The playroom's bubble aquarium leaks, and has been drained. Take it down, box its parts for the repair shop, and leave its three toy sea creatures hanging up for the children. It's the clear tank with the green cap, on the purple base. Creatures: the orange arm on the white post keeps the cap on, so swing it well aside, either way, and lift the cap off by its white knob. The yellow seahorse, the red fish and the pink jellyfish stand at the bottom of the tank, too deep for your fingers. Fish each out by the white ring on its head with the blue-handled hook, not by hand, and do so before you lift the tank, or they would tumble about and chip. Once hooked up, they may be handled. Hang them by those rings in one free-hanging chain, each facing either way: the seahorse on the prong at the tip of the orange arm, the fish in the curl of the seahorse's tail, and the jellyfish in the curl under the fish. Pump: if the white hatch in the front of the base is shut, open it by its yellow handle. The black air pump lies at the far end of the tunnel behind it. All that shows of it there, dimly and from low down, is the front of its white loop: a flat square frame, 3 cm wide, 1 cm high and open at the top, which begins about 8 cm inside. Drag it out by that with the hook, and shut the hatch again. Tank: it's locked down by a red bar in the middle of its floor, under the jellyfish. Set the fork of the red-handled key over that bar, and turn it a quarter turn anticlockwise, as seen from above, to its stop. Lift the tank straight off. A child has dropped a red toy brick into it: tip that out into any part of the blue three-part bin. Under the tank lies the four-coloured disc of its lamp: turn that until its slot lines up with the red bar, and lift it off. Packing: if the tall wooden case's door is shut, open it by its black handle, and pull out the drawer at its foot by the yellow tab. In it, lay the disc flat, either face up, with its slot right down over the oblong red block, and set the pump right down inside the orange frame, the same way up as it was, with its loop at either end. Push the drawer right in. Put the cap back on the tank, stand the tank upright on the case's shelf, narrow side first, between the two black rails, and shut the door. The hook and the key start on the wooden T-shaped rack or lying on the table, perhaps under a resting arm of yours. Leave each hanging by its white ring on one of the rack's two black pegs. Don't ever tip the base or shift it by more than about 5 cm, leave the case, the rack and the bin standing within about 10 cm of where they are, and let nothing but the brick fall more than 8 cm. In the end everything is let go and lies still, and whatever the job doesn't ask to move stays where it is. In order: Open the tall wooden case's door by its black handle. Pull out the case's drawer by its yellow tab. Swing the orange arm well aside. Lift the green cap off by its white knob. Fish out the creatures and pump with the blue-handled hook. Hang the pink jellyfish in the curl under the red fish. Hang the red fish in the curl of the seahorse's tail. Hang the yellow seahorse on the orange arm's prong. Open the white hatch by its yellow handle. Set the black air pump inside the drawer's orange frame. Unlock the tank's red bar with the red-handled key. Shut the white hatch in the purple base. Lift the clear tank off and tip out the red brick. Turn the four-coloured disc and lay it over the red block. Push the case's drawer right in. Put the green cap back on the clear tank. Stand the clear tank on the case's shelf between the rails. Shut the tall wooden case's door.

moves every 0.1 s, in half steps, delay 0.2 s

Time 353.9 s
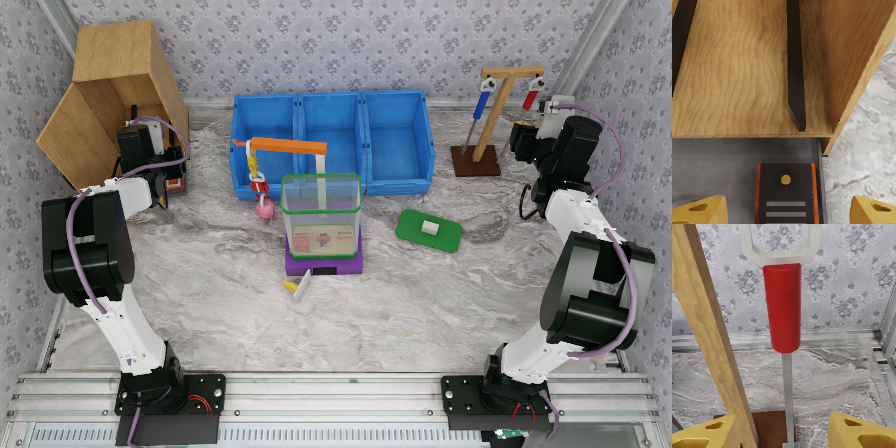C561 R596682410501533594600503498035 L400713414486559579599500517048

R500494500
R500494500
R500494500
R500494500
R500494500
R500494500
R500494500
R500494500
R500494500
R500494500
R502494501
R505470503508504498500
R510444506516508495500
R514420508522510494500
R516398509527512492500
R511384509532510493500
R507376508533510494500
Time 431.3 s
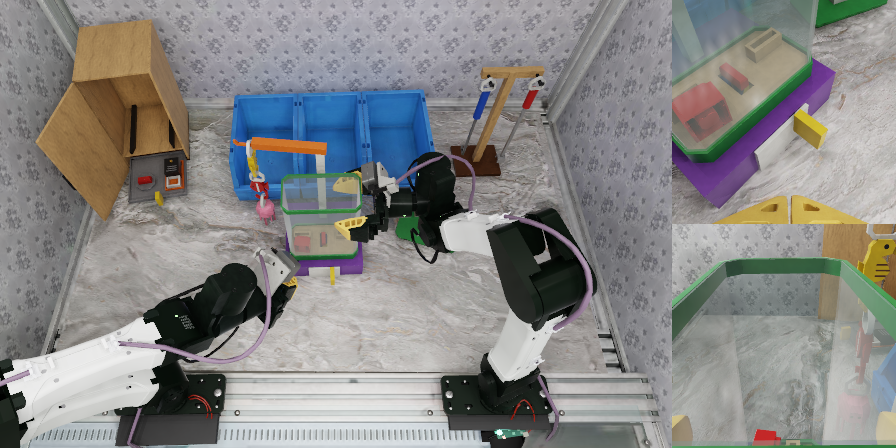C561 R497686364400505497497499600076 L479705335561553559570500428000

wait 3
R500486504502506501490
R500474509506510501490
R500466509508512502490
R502460513511514504490
R502468505510508503490
R503474499507502504490
R503462502507504504490
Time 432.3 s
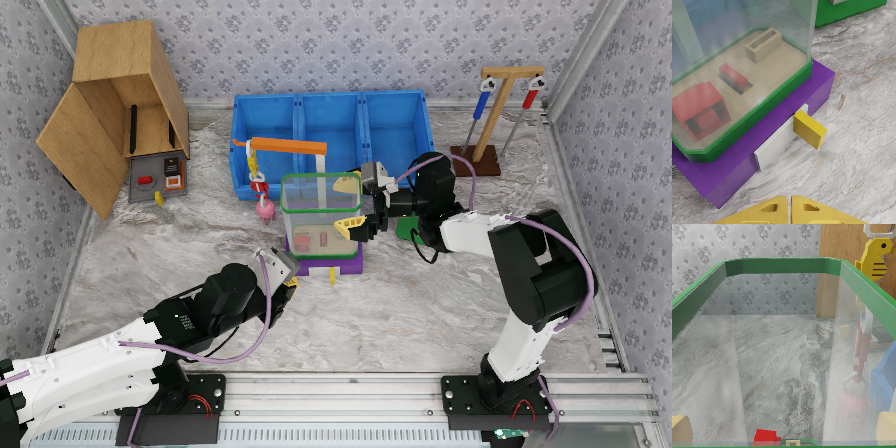C561 R497686364400505498498500600076 L479705335561553559570500428000

R503452504505508503490
R501442507508508502490
R500432512509510505490
R500420516512512507490
R499410518516512509490
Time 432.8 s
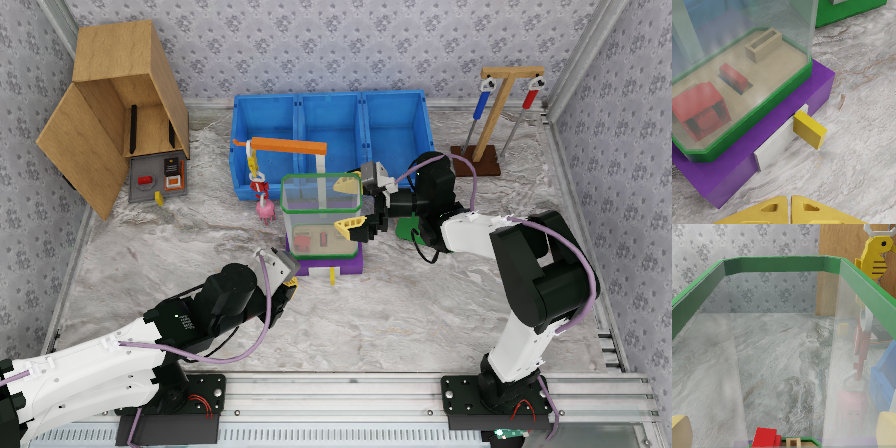C561 R497686364400507499499500600076 L479705335561553559570500428000

R498404515517512510490
R499398513521510512490
R501404507521506512490
R503410504523502513490
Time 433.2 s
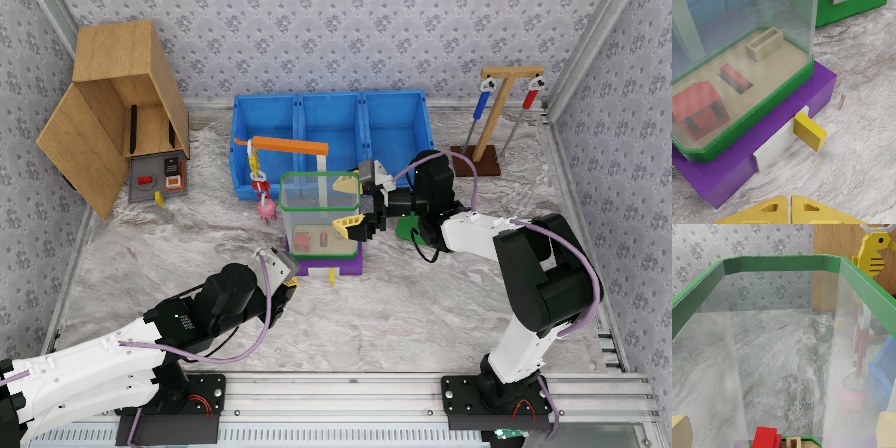C561 R496686364400509501501502600076 L479705335561553559570500428000

R503414499522500514490
R505420496523498515490
R504424493522496514490
R505424496522498514490
R505424496522498514490
R505424496522498514490
R505424496522498514490
R505424496522498514490
R505426496522498514490
R503432495524496514490
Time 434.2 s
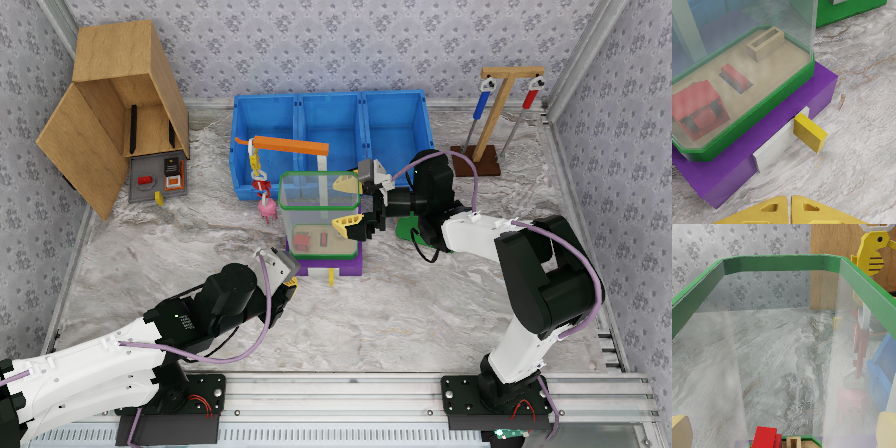C561 R496685364400509502503504600076 L479705335561553559570500428000

R501454498525496509490
R497474501519496506490
R498480503519496506490
R498480503519496506490
